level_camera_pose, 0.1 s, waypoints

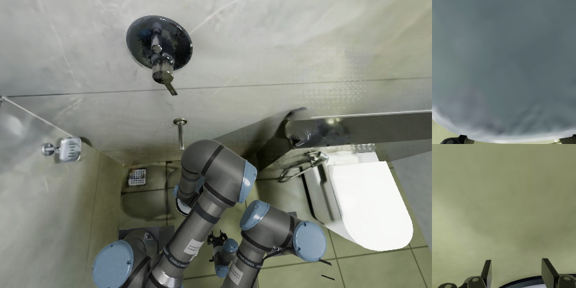R 87 1412 -141, -5 84 54, -100 0 -9, 56. L 68 1184 85, 1 100 0, 19 0 98, 87. Camera 1457, 6 94 35, 100 -6 0
R522853215495584554400500491056 L517796271501600500519500598087

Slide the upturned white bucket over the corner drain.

L511796273499600499518501598087
